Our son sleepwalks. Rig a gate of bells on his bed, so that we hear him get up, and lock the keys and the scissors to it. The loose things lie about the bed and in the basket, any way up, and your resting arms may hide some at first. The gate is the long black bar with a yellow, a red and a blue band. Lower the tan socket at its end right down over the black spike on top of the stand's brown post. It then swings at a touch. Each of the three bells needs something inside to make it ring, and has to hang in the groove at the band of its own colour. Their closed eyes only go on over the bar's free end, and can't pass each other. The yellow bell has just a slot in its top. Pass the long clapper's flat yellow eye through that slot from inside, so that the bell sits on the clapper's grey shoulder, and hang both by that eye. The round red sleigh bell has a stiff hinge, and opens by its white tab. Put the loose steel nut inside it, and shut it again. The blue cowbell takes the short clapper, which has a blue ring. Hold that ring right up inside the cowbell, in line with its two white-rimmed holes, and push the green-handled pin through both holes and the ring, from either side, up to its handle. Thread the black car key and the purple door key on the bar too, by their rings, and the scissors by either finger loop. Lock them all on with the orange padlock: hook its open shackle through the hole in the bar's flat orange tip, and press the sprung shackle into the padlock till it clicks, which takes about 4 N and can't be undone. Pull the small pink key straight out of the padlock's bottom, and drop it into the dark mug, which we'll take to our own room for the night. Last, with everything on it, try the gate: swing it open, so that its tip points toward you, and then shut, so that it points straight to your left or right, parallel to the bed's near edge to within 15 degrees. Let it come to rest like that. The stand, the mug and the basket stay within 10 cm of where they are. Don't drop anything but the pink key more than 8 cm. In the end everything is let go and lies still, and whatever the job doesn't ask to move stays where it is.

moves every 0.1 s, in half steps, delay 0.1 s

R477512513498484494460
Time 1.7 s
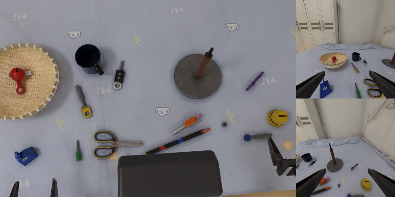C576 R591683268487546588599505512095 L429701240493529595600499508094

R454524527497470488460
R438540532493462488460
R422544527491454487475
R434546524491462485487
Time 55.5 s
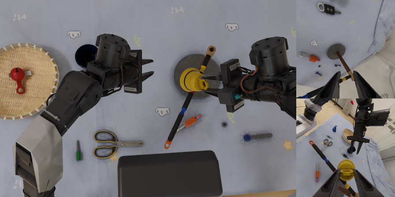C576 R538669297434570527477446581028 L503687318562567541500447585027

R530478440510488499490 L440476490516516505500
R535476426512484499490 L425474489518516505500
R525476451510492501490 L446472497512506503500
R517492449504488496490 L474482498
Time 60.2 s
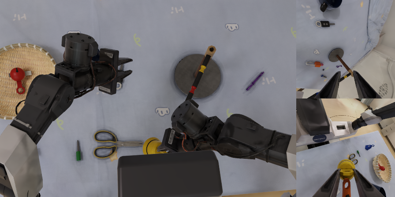C576 R513700259444582486420452536028 L492683315564565541510440579027

R507498512
R507500514
R509500519
R509500521
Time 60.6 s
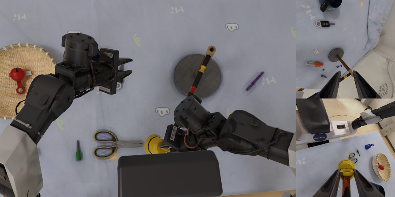C576 R515700262444582486420451536028 L492683315564565541510440579027

R507500516
R505500514
R505500512
R507500514
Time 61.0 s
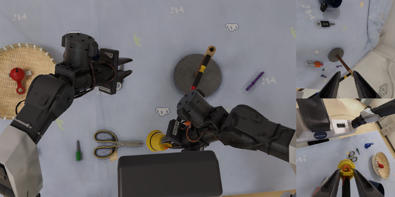C576 R516700265444582487420451536028 L492683315564565541510440579027

R507500514
R507500514
R503500510
R502500506
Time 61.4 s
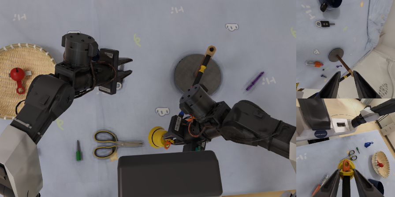C576 R517700267444582487420451536028 L492683315564565541510440579027

hold
hold
hold
R498500530502506502490
R498500560502512500490
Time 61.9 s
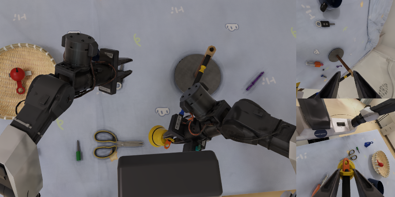C576 R517700268444582487421451536028 L492683315564565541510440579027

R499500554502512500490
R497502556502512500490
R498502564502514500490
R499502554502512500490
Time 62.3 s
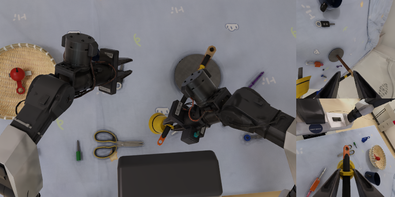C576 R517699279443582492424450542028 L492683315564565541510440579027

R505504552500512498490
R512502563498516498490
R509500555500514500490
R511504555500514500490
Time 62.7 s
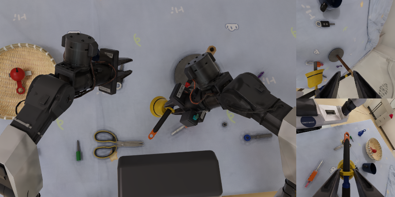C576 R519699292443582499428450549028 L492683315564565541510440579027

R512502561498516500490
R511502553500514500490
R517504553500514500490
R527502558500516500490
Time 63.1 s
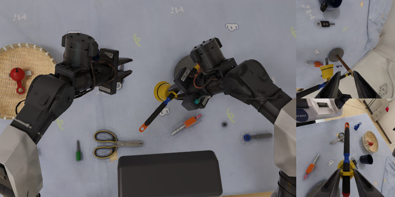C576 R521699301442582503433451555028 L492683315564565541510440579027

R523500551500514500490
R525502550500514500490
R527500552500516500490
R525502548500514498490
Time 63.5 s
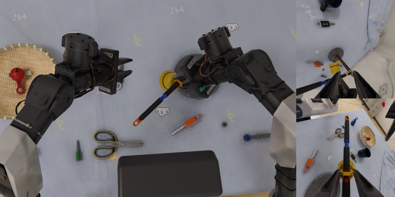C576 R526699311443582509439450561028 L492683315564565541510440579027

R526502540500512500490
R524502534500512500490
R526500532500512500490
R522500527500510500490
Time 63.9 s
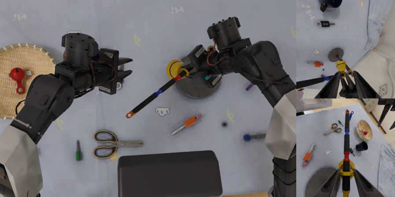C576 R531699318444582514443450566028 L492683315564565541510440579027

R517502521500508500490
R513502517
R509504513500504500490
R509506513
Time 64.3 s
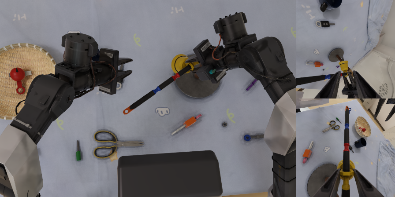C576 R534699321445582516446450568028 L492683315564565541510440579027

R509506513500504500490
R511506513498506500490
R509506511
R506506506
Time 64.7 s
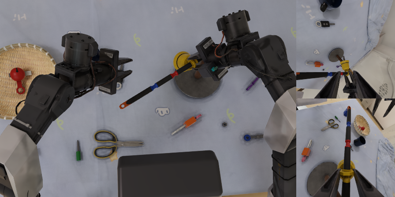C576 R535700323445582517447450569028 L492683315564565541510440579027

hold
hold
hold
hold
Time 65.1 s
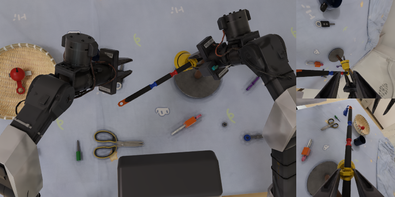C576 R536700324445582517448450569028 L492683315564565541510440579027

R500502500500502498515 L500500500500500500512
R500502500500502498515 L500500500500500500512
R500500500500500500513 L500500500500500500507
hold
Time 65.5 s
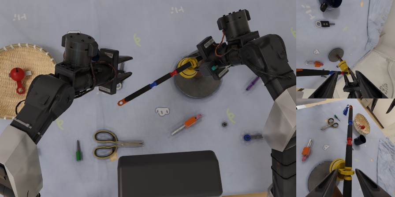C576 R536700324445582517448451570041 L492683315564565541510440579038

hold
hold
hold
R514478495 L478520507505502510500
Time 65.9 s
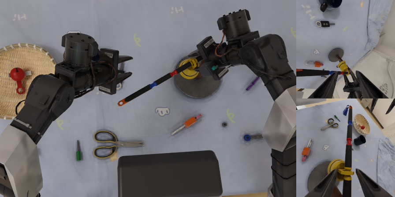C576 R536700324445582517448451570041 L492683315564565541510440579038

R529456490 L455540513511506521500
R535448492 L443548517509504523500
R537480478498502492500 L441544514507502522500
R541518458489502483500 L441542512507504522500
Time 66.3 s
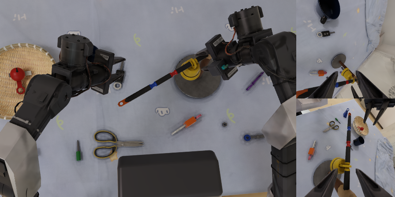C576 R541693321446583517448451570041 L484690318556571543524437574038

R548530439483502479500 L439544510507506524500
R532504460493502488500 L457528507505502514500
R528514470495502490500 L460526504503502514500
R530540472495502488500 L450528501507506520500
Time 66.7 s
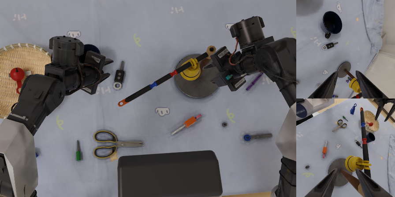C576 R547699313456589511444463574041 L476697319549576543535438570038

R534560462491502483500 L438534502507506522500
R524538471493500488500 L456524501505502514500
R524534473495500490500 L456524501505502514500
R526544474497502488500 L448526501507508520500
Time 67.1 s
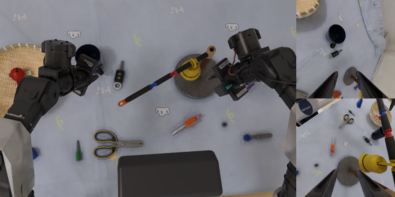C576 R552709308464593506441472576041 L467703319541580545546440565038

R532560464495504484500 L434532500507506522500
R522538475497502488500 L454522499503502514500
R524536475499504488500 L454522497503504514500
R528546476501504484500 L446524499507508520500
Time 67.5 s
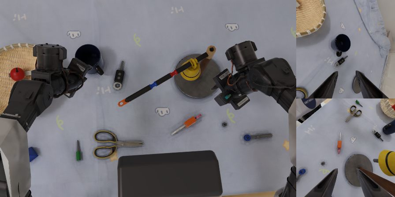C576 R557719304473596505441480578041 L458708319533583546557444560038

R534560464497504480500 L432534500507506522500
R522540475499504486500 L454522499505504514500
R522538473499504488500 L454522499505504514500
R526544472499504486500 L444524499507508520500
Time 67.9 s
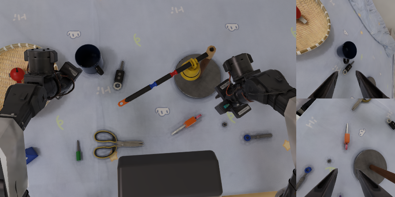C576 R563729299485599505441487580041 L449714319525584548567449554038

R532556462495504482500 L430532498505506522500
R522538473497502488500 L452522497503502514500
R518536467495504490500 L452522499503504514500
R523544457495506490500 L444528499505508520500
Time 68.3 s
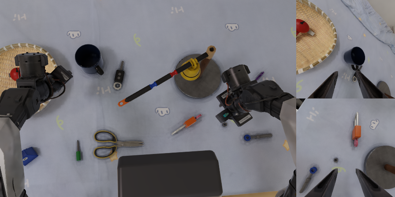C576 R568737293494600504443494582041 L439718318517585549576457549038

R527552444491504487500 L430534498505506522500
R520534461493502492500 L452526497503504514500
R507514482 L450528497503504516500
R500504498 L438532498505508520500
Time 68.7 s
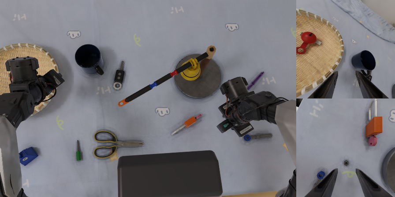C576 R572743286500600499444501583041 L429722319509584553584465542038

L426540496503506524500
L424542493503506524500
L428544496503506524500
L428542496503506524500
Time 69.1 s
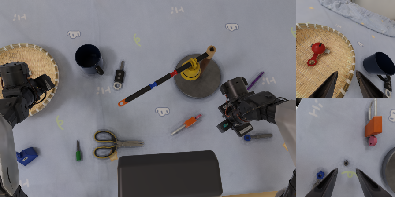C576 R572743286500600499445501583041 L415729319498583556591479535038

L428544496505506524500
L428544496506506526500
L438540494505504522500
L448536493503506522500
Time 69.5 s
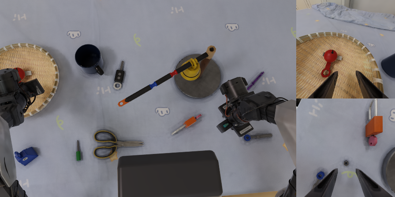C576 R572744286500600499445501583041 L403735319487578561595494529038

L454530495503506522500
L460526496503504518500
L470522494501504512500
L476518493501504512500
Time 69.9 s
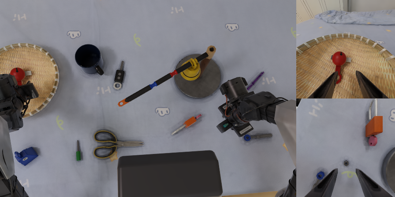C576 R572744286500600499445501583041 L396739319479574564597506525038

L478514493501502512500
L480512493501502512500
L480510493501502510500
L480510493501502510500
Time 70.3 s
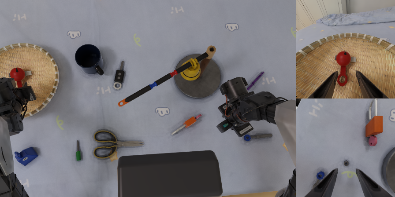C576 R572744286500600499445501583041 L393740318475571566597513522038

L480510493499502510500
L482512495500502508500
L488508495
L492506496
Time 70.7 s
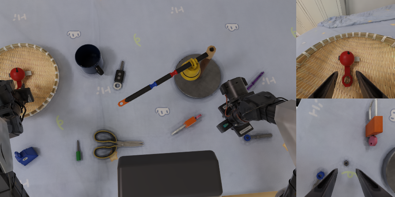C576 R572744286500600499445501583041 L390741318472569567596518521038

L496504496
L496502498
L496502498
L496504498
L498502498
hold
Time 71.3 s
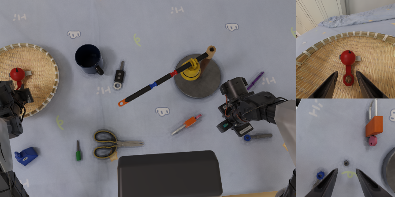C576 R572744286500600499445501583041 L390742317472569566596518521038

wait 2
R500518500502502500500 L497514510502500504500
R500534500 L495526516
R502540494 L499536516502500502500
R504534494498502498500 L501532514
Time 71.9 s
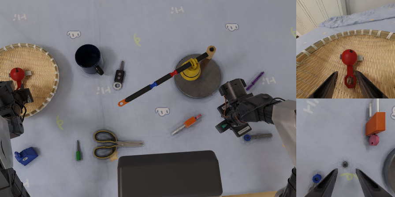C576 R571748286499600501445499584041 L388745319470568567595520522038

R502526496 L503524514502502502500
R502514498 L503514510
R502512500 L504510508
R502514500 L501510510
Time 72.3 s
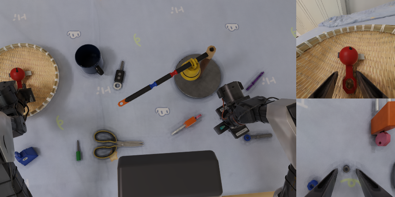C576 R571752286500600500446500584041 L388748320470567567595521522038

R502518500 L499510512
R502518498 L501514512
R502516500 L501514512
R504510498 L502508508
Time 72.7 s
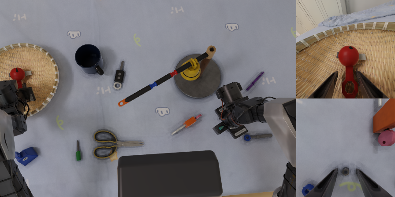C576 R571755286500600500446500584041 L387750322470567567595521522038

R504506498 L504504506
R502502500 L504500504
L504498504
L504498504
L504498504
L504500504
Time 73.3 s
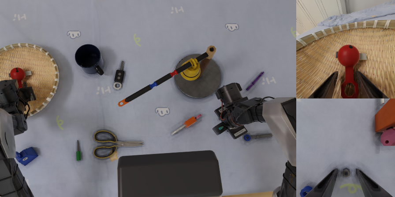C576 R571755285500600500446500584041 L387751322470567568595521522038

hold
hold
hold
hold
R502500500500502500460 L500500500500500500462
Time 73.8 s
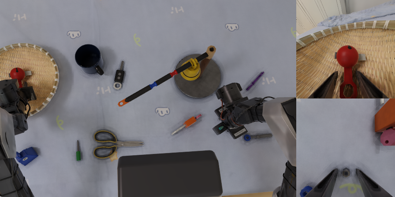C576 R571755285500600500446500584041 L388751322470567568595521521038

R502502500500502500460 L500500500500500500462
R500498504502500500473 L500500500500500500475
R500496504500500500487 L500500498498500500486
R500498504500500500487 L500500498498500500486
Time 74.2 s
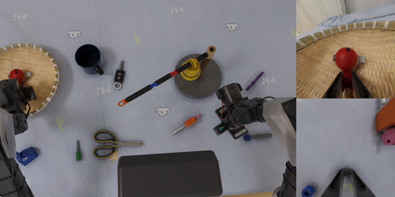C576 R572755285500600500446501584014 L388751323470567568595521521015

R500498502500500500487 L500500500500500500486
hold
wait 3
R498476502 L502478496
R498454502 L505456490
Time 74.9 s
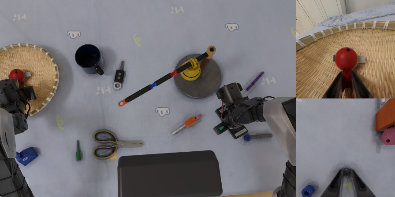C576 R572755285501600499446502584014 L388751323470567568595521521015

R498436506 L505436490
R496432508506500502490 L504424494
R496454508506500502490 L502446498
R496478506 L500470500
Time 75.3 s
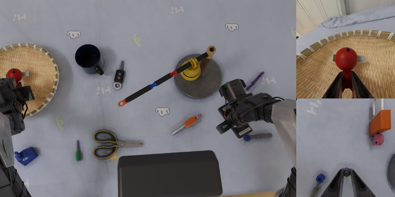C576 R572745285501600499446501584014 L389741321470568567595521521015

R498492502 L498490500
R498496500 L498496500
R498496500
hold
hold
